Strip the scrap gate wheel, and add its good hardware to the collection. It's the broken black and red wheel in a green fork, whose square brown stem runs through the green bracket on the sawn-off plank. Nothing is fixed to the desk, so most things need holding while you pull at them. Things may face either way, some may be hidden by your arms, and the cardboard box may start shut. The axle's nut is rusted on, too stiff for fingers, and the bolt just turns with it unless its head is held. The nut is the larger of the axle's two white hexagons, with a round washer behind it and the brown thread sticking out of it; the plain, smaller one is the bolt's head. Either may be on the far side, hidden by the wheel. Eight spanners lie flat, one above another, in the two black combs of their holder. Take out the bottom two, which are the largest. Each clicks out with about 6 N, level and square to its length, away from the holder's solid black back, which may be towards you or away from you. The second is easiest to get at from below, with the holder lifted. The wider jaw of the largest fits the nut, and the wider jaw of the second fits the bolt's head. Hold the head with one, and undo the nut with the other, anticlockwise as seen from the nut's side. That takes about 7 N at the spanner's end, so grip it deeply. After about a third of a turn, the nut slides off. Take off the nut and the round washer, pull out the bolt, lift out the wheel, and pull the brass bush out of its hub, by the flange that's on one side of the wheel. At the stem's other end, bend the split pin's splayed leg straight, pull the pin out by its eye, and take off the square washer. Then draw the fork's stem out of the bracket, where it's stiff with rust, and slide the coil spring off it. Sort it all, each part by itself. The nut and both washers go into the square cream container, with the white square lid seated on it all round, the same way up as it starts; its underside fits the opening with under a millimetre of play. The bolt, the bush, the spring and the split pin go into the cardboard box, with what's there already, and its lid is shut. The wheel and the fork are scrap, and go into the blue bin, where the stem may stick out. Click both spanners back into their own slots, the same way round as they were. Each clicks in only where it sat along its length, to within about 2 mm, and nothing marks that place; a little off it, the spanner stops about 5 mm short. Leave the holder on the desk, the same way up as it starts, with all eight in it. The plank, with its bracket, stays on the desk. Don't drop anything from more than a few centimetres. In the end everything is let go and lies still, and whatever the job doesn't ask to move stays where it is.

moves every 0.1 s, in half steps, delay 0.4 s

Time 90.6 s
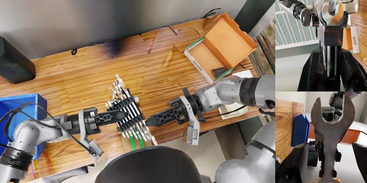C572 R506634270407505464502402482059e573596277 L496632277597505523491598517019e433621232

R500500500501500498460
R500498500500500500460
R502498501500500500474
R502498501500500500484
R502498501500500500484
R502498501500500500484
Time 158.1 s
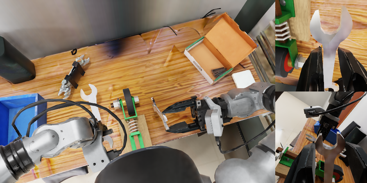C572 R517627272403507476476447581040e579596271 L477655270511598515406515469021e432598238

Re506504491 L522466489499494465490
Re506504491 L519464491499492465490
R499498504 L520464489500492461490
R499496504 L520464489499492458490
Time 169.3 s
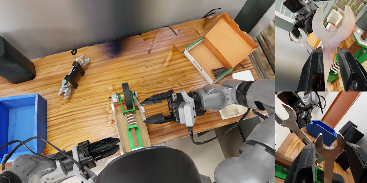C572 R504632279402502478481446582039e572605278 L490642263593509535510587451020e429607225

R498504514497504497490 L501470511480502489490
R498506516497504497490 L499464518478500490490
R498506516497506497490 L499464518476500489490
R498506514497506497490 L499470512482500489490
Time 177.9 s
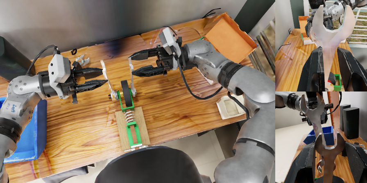C572 R496625309403498477477520595039e564610282 L483622301597513522522496403020e435601244

R501522513488502491490e494518498 L497492503
R502520509492502492490 L497492503
R502520509492502490490 L497494503
R501522511490502491490 L497494503
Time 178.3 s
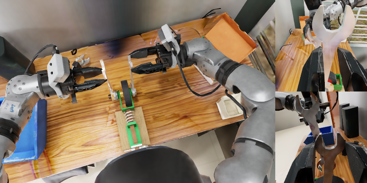C572 R496626311403498478478525594039e563610283 L482622301597513522523497403020e435601244

R501522513488502491490 L497492503
R503522511490502491490 L497492503e497508495
R502524507490502491490 L497494503e497510495
R502526507492504492490 L497492503
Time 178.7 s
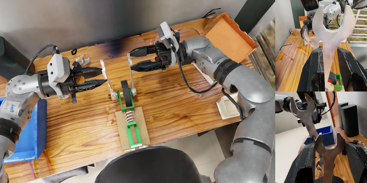C572 R495626312403497477478529593039e562612283 L482621301597513522523497403020e435601244

R503528505492504490490 L497488505
R501530502494502490490 L495492505
R501530502494502490490e499518496 L495494505
R502530501496502491490e499518496 L495492503
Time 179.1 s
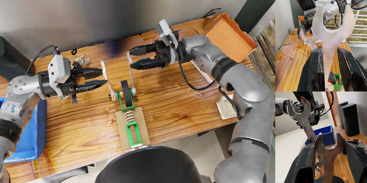C572 R495626313403497477477532592039e560613284 L483622301597513522522496403020e435603244

R502528501497502489490 L495494505
R502528499497502489490 L495494505
R504530499497502489490 L497494503
R504528499497502489490 L497494503
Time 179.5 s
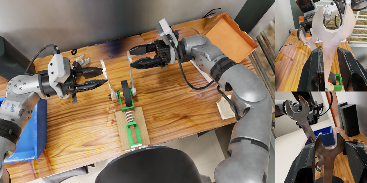C572 R495626314403496477477533592039e559613284 L483621301597513522522497403020e434603244

R504530501497502489490 L497494503
R504530499497502489490 L495494503
R504530499497502489490 L495494503
R504528499497502489490 L497494503
R504528501497502489490 L497492503
R504530499497502489490 L497492503
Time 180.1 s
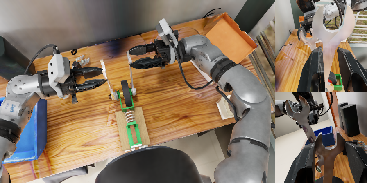C572 R495626314403496477477533592039e559614283 L482621301597513522523497403020e434603244

R502528499497502489490 L497494503
R502528499497502489490 L497494503
R504528499497502489490 L497492503
R504530501497504489490 L497494503
R504530501497504489490 L497492503
R504528501497504489490 L495492503
R504530501497504489490 L497494503
R504530501497502489490 L497494503
R506530502497502489490 L497492503
R504530499497502489490 L497494503
R504528499497502489490 L497494503
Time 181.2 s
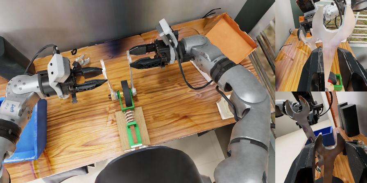C572 R495626314403496477477533592039e559614283 L482622301597513522523497403020e434603244

R504528499497502489490 L497492503
R504530501497502489490 L497494503
R502530509489504489490 L497494503
R500530516483504487490 L497494503
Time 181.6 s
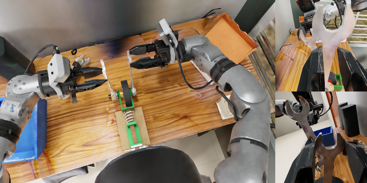C572 R495626314403496477477533592039e559615284 L482622301597513522523497403020e434603244

R498530522478504488490 L497494503
R498530524476506489490 L497492503
R500524516484504490490 L497492503
R502516509490504491490 L497494503
R503502503498502491490 L497494503
R503490503500502494490 L497492503
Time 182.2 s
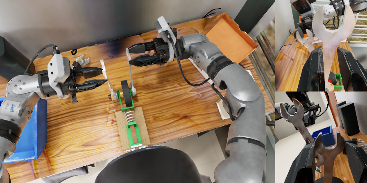C572 R495627317403496478478540589039e556615284 L482622301597513522523497403020e434603244

R503488503502502494490 L497492503
R501478504 L498492491510500503490
R500470506505502497490 L499490479518498503490
R500468506506500500490 L502490478520500503490
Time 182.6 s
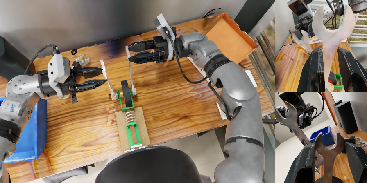C572 R494628318402497480481545587039e554614285 L482622301597513522523497403020e434603243

R499464498512500503490 L506492477522500504490
R498464493517500507490 L509494475524500504490
R499462487521500508490e530498489 L506496469528500505490
R499462487522502510490e528500489 L509496467528502505490
